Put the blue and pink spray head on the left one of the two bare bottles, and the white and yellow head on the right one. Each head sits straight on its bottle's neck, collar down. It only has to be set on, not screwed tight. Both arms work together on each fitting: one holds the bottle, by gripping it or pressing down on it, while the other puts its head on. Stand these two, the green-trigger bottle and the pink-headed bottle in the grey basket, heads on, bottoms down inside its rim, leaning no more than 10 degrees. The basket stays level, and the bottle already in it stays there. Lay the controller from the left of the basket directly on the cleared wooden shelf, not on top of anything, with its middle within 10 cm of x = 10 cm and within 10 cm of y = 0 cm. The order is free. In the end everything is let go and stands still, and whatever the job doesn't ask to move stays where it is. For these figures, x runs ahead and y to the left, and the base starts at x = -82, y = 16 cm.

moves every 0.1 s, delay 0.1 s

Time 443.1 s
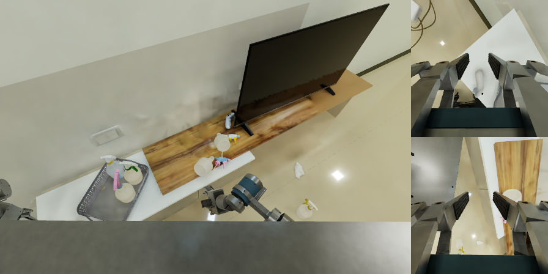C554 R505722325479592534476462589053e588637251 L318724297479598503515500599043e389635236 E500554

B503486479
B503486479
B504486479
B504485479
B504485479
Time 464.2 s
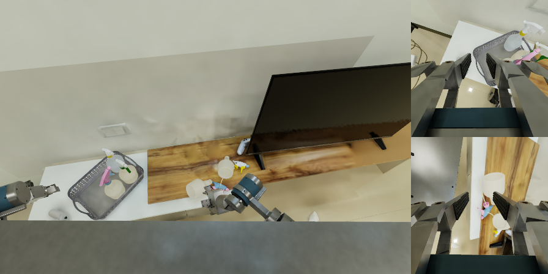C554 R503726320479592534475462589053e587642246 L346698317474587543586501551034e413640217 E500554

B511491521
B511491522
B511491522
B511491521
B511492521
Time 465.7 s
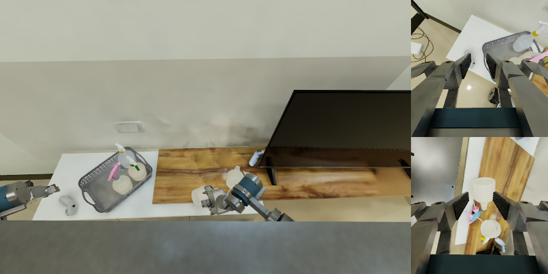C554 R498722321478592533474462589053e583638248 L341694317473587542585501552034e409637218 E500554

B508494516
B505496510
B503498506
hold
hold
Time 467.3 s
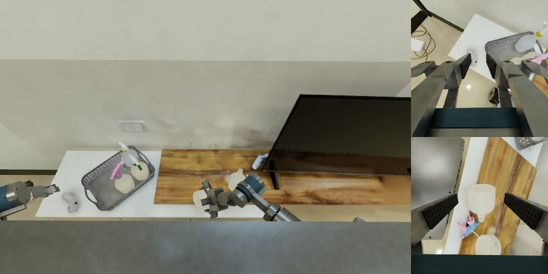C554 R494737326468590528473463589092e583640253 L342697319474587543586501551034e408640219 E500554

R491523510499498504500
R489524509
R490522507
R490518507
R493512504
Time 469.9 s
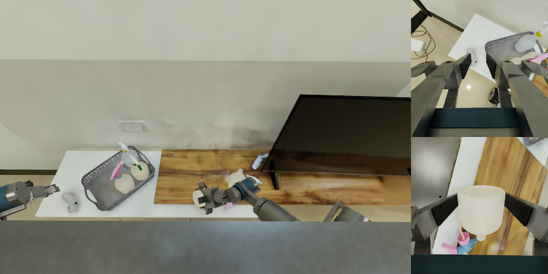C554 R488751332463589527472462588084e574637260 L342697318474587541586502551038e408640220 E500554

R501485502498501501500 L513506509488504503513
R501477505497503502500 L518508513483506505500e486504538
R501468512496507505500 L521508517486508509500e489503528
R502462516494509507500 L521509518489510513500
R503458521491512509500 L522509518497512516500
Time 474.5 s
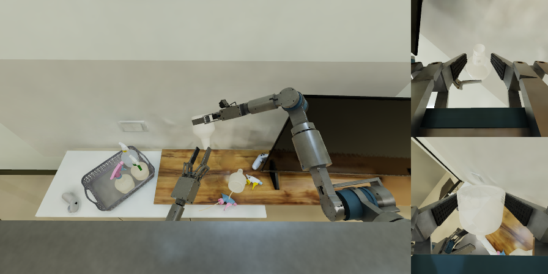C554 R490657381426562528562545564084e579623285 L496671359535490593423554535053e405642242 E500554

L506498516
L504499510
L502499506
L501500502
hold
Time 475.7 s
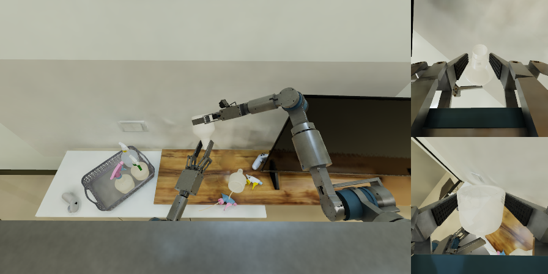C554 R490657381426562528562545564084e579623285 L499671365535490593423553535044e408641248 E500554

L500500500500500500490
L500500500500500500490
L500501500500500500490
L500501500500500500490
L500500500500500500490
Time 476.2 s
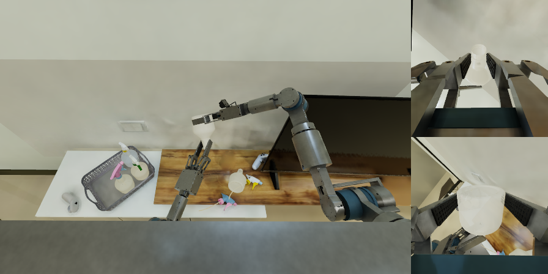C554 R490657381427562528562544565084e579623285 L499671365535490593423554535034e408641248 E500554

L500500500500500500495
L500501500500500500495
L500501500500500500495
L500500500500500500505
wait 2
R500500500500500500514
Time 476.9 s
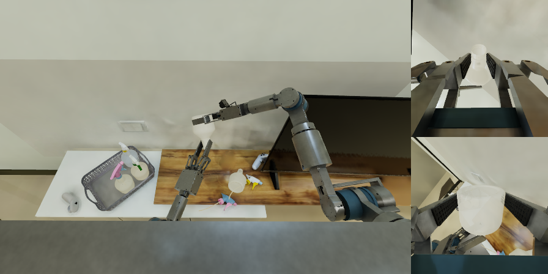C554 R490657381427562528562545565084e579623285 L499671365535490593423554535034e408641248 E500554

R500500500500500500511
R500501500500500500509
hold
hold
hold
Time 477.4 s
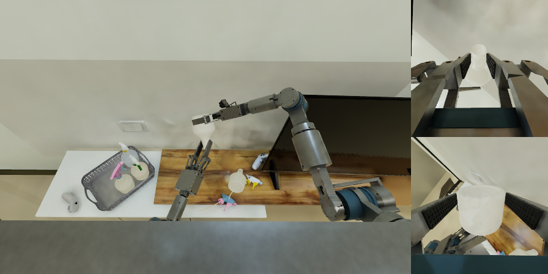C554 R490657381427562528562545564092e579623285 L499671365535490593423554535034e408641248 E500554

hold
R501499499
R502498499
R508494497
R514489495
R521487491
R526487488499500499500
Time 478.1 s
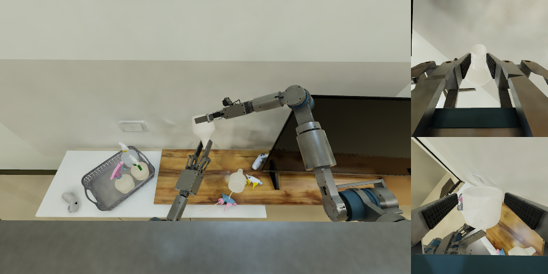C554 R494652380426561528562544565092e581624284 L499671365535490593423554535034e408641248 E500554

R526502483498500496500 L498503499496499496500
R525517478497501494500 L497505498493498493500
R522533474496501492500 L496508497489497490500
R520546470495500490500 L495512496485496487500
R520550469494501489500 L494513495483496485500
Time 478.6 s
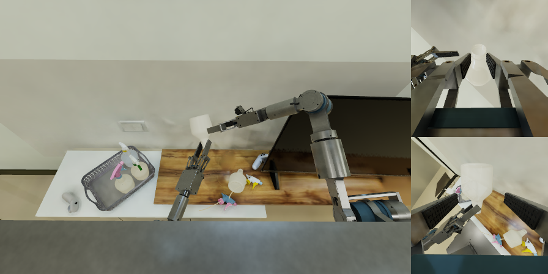C554 R506659369433569526567542562092e588629278 L497672365532497595429566525034e409642243 E500554

R520551469494501489500 L493513494482496484500
R519550469495501490500 L494514494482496485500
R520550469495501490500 L495514494482495484500
R520551468494501489500 L494513494482495483500e504500482
R519550469494501489500 L494514494483496484500e502500486
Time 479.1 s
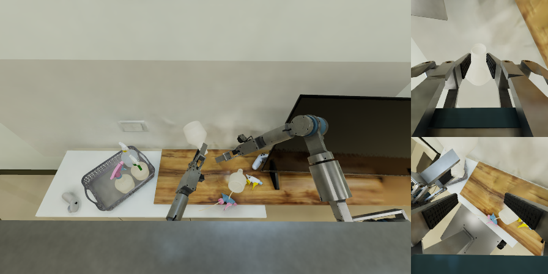C554 R517686352449584519575534556092e591635267 L494679362526521594452588494034e412642229 E500554

R519550469495500490500 L494514494482495484500
R520551468494501490500 L495513493482495484500
R520550469494501489500 L495512493482495483500e498500497
R519549469495500489500 L495513494482495483500e486504510
R517548471495501491500 L494513495482495484500
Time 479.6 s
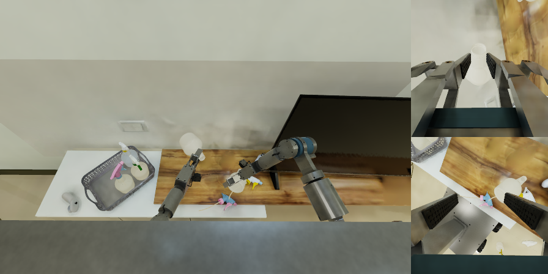C554 R528713335467594510582523552092e592638258 L490686359528543586482590461034e414641222 E500554

R515548473495501492500 L495513494482495484500
R509542481497500494500 L495513494482496484500
R504536488498500495500 L494512495483496484500e474503522
R501523495 L495512495483495484500e474502523
R498513499 L495512494482496484500
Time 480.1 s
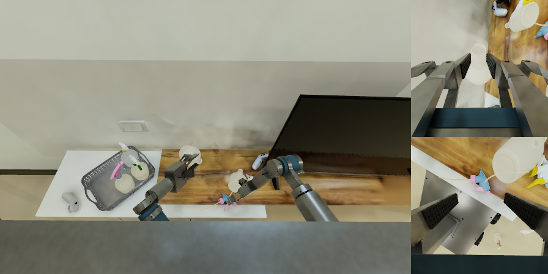C554 R534736324479598503585516550092e590640254 L488693356537560571512573433034e405642230 E500554

R498506500 L495511495482496484500
L494512495483495485500
L494511495483495485500
L495511494483496484500
L494511495483496484500
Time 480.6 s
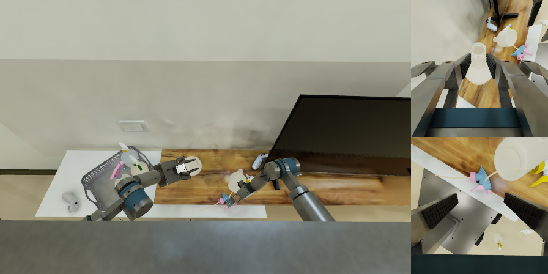C554 R534738324480598503585516550092e590640254 L486699352552567553535540415034e394642240 E500554

L495510495482495484500
L495510496484496486500
L495508497487497488500
L496505498491497491500
L498503499494498495500
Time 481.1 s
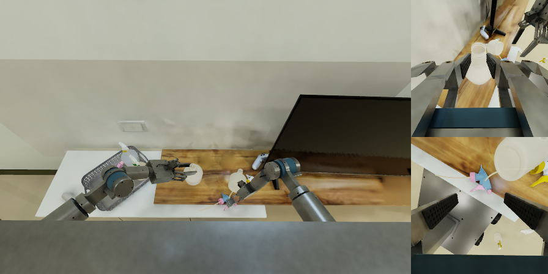C554 R534738324480598503585516550092e590640254 L483704350566565539547504412034e382638249 E500554

L499502499497499498500
hold
hold
hold
R499506500
R498512500
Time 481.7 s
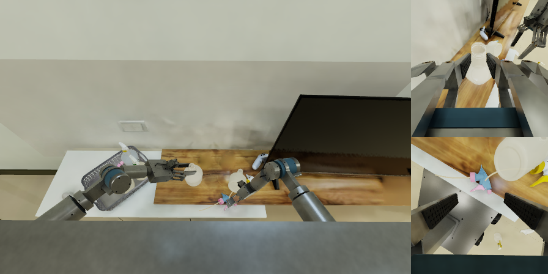C554 R533739324480598503585516550092e589640254 L483704350567564537549499413034e381638250 E500554

R496522500
R493529501
R492531501501500501500
R493531501
R495526501
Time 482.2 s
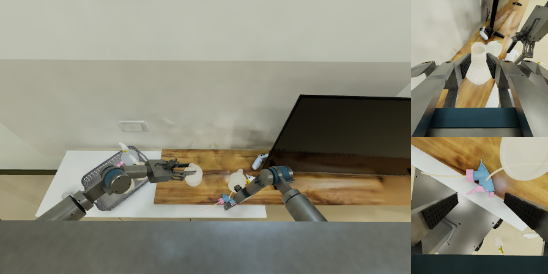C554 R531752324479598504585516550092e585639255 L483704350567564537549499413034e381638250 E500554

R495521501
R496515502
R497510502
R498506501
R498504500
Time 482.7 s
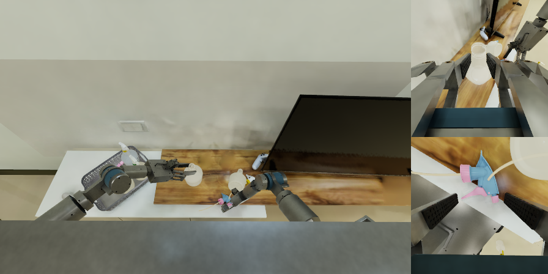C554 R529761324479598504585516550092e581638259 L483704350567564537549499413034e381638250 E500554

hold
hold
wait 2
R500500500500499500495
R500500500500499500495
R500500500500500500495
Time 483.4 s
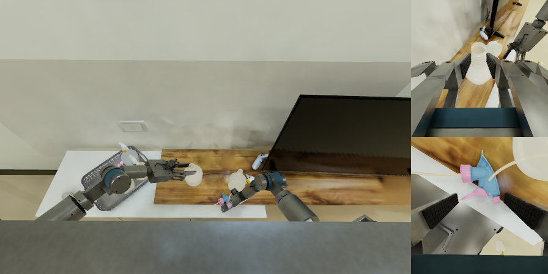C554 R529762324479598504585516551090e581637259 L483704350567564537549499413034e381638250 E500554

R500500500500500500490
R500500500500500500490
R501501500500500500490
R500501500500500500490
R500500500500500500495
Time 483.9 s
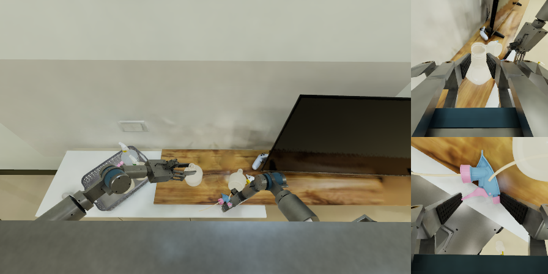C554 R529762324479598504585516551078e581637259 L483704350567564537549499413034e381638250 E500554

R500500500500500500490
R500501500500500500495
R500500500500500500495
R500500500500500500495
R500501500500500500505
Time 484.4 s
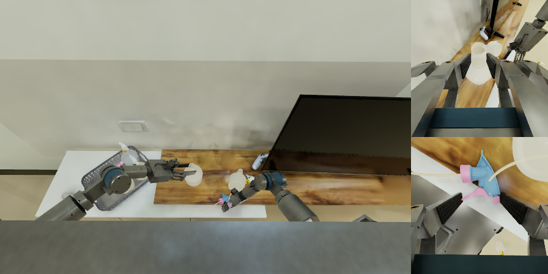C554 R529762324479598504585516551078e581637259 L483704350567564537549499413034e381638250 E500554

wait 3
R500496500
R500493501
R500485501501499499500
R499477501
R495467504507496497500
R493460506513492495500
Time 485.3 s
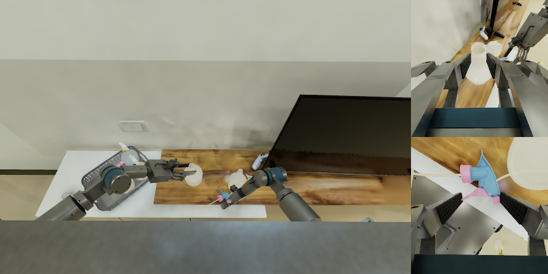C554 R527752326480598507584513553078e582638256 L483704350567564537549499413034e381638250 E500554

R489453510521488492500
R486450512525486489500
R483446512527484488500
R484446513528484489500
R482445514528484489500
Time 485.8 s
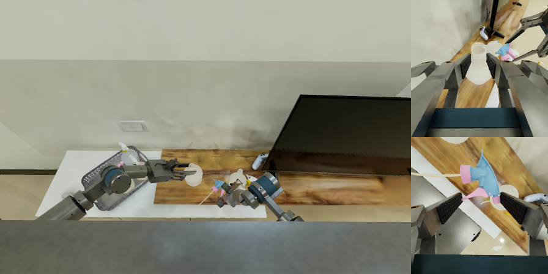C554 R520725333490589544568473569078e587642241 L483704350567564537549499413034e381638250 E500554

R482445514528484488500
R482443514528483488500
R482443514528484489500
R482444514528484489500
R482445513527484488500
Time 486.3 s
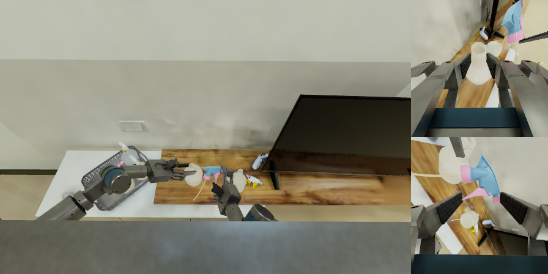C554 R510694341487557581537427558078e593643233 L483704350567564537549499413034e381638250 E500554

R485443511527485489500e515500489
R488443509526485490500e517499486
R490446506524486490500
R491447506523487490500
R487460509519489492500e510499500
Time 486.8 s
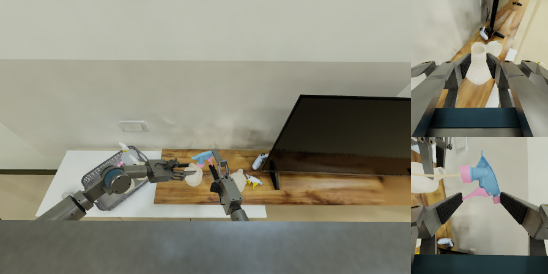C554 R503664345469518593508403522078e601642231 L483704350567564537549499413034e381638250 E500554

R484470513516491494500e498501498
R481484515510495496500
R480495516507497497500
R484498512504498498500
R489500508502498498500e485502494
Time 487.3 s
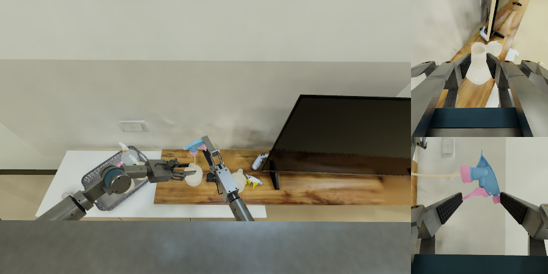C554 R495654353459501591498400500078e601642235 L483704350567564537549499413034e381638250 E500554

R494500503e489502489
hold
hold
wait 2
R500503500
R500504501
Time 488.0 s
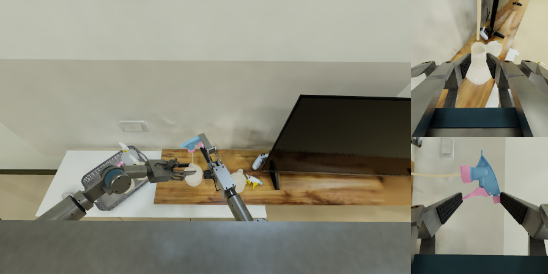C554 R492653355458500591497400498078e598643234 L483704350567564537549499413034e381638250 E500554

R500508501
R499512501499500501500e493501493
R499515501e491501492
R499517500
R498519500
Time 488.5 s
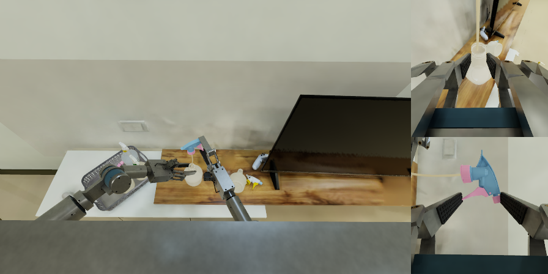C554 R492659355457501590498400500078e595643233 L483704350567564537549499413034e381638250 E500554

R498521499
R498519500e490501498
R498519500e488501495
R498518500
R498520500
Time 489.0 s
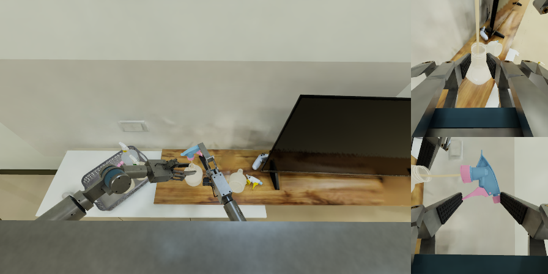C554 R491670355457501590498400500078e592643234 L483704350567564537549499413034e381638250 E500554

R498519501
R499518501e486500498
R499518500e484500495
R499518500
R499516500
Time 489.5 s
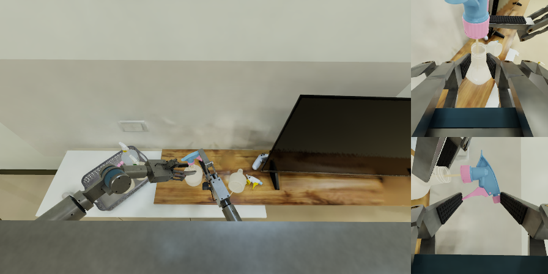C554 R491681355457501590498400500078e587643236 L483704350567564537549499413034e381638250 E500554

R499513501
R499508501e487499495
R499505500e486499490
R501503500
hold
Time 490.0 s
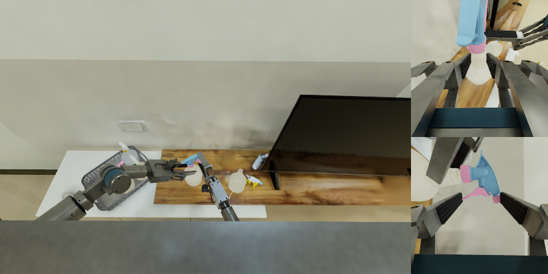C554 R490685355457500590498400499078e582642236 L483704350567564537549499413034e381638250 E500554

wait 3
R501501500
R502502499500500501500
R502504498
R501505499e492499493
R500506500e489499492
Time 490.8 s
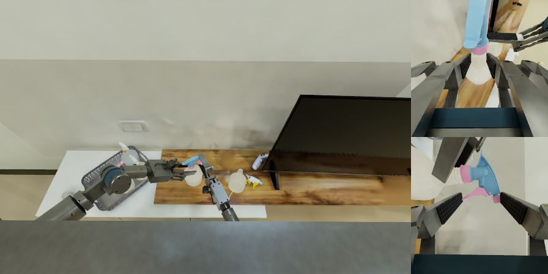C554 R491687355457500591499400500078e581642235 L483704350567564537549499413034e381638250 E500554

R500506500
R500505500
R500505500
R500503500
Re497500495
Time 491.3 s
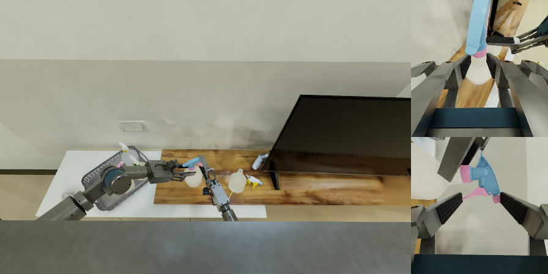C554 R491690354458501591499400500078e578642234 L483705349567564537549499413034e381638250 E500554

Re497500495
hold
hold
hold
R500500500499500500517
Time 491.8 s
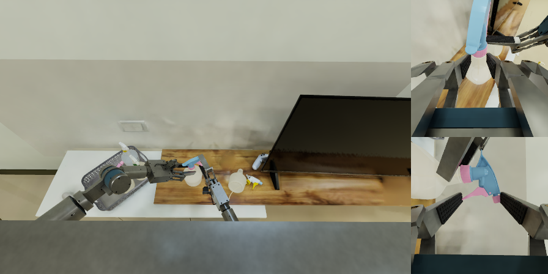C554 R491689355457500590498400499078e577642234 L482704350567564537549499413034e381638250 E500554

R500500500499500500517
R501501500500500500513
hold
hold
hold
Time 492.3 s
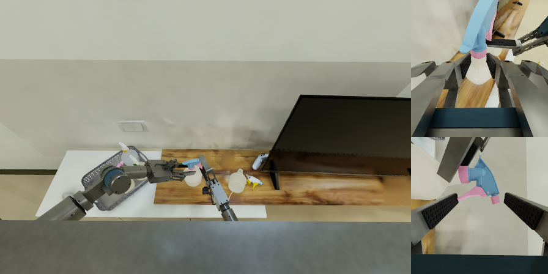C554 R491689355457501590499400500092e577642233 L482705350567564537549499413034e381638250 E500554

hold
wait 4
R500500498
R501501496
R506502492500497500500
R510501488500495500500
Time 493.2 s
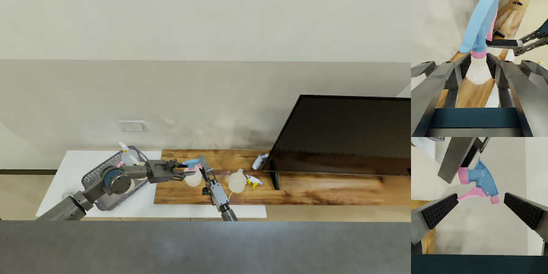C554 R491689354456500590499400500092e579642233 L482705350567564537549499413034e381638250 E500554

R519504487499493501500 L499501500
R525504488498492502500e538502490
R530507494495498504500e526500486 L490501497500498500500
R531509499492503507500 L481503494500497500500
R527511503488509512500 L467506491500495500500
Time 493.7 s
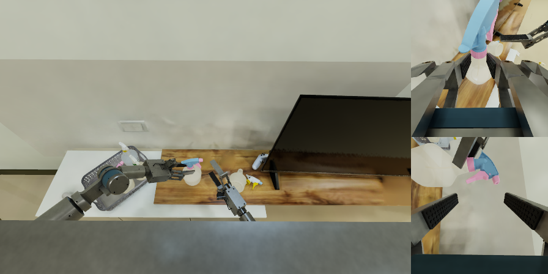C554 R503691349449502586505400506092e593643227 L480704350567564539550500413034e379637247 E500554

R525513505485514515500 L456507488500492500500
R522513504484516516500 L450508485499491500500
R523514505484517516500 L448509483499491500500
R522514505483517517500 L448509484500491501500
R521514505484516516500 L449510483499492501500
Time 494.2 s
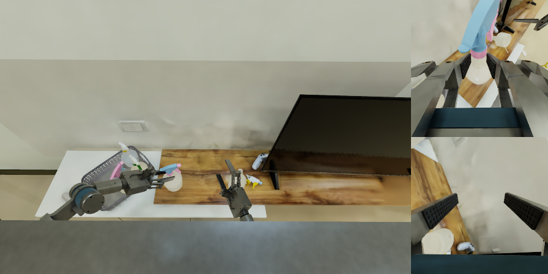C554 R516697352472517594536411527092e584640217 L456707343560564548562499422034e368634231 E500554

R522513506484517516500 L449509483499492500500
R521513504484517517500 L448509483500491500500
R519513503484517518500 L448509484500491500500
R516514500483517517500 L449508484499491500500
R513514496483518518500 L449508485499490500500
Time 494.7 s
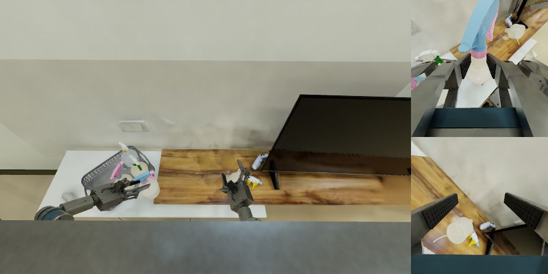C554 R527704354493540591569436534092e561632208 L428711335551564557575499433034e357626214 E500554

R509514494483518518500e503504504 L448508486499488500500
R509515494481519521500 L447507490499485500500
R505521489477520524500e519516514 L447507492499482501500
R501520489477520526500e514515521 L447506496499479501500
R502518490480519522500 L447506498499478500500e543510471
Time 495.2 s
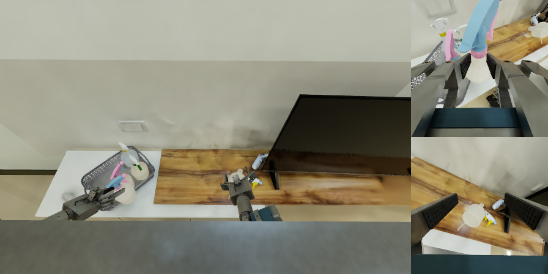C554 R533710351504562579590464523093e552628210 L402714330536565567588499453034e358621200 E500554

R505513494483517517500 L449505501500477500500e548513481
R506512494484517517500e503507528 L448505503500477501500
R507512495484517517500e511511531 L455503514499478500500
R510512495484515515500 L461500525499479500500
R509511496484516516500 L467496538500480500500
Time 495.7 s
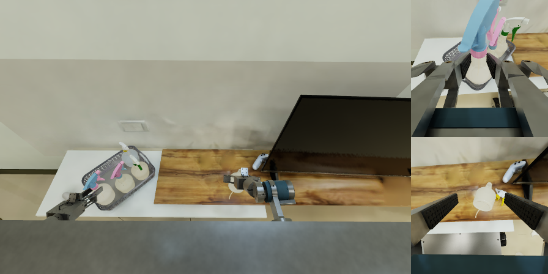C554 R537719347500587550600504493093e553632226 L372717333502567574600498498034e389630195 E500554

R507512495484517516500e513506536 L473495546501480500500
R505514496485515515500e521509535 L476498546500481500500
R506516498487512512500 L479499544500483500500
R504518501491510509500 L486505533501488500500e520504545
R501519503494506506500e520506518 L490509523501492500500e505502528
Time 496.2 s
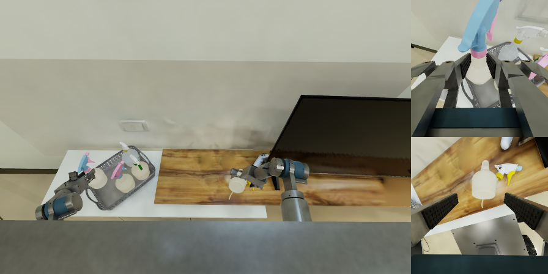C554 R540727344486595527590524463093e558634242 L358717354477567570595498533034e417639223 E500554

R500514503498503502500e522508511 L494509511500497501500
R501511503 L498508505
R500505502 L500505501
R500501500 Le494501498
Le494501497
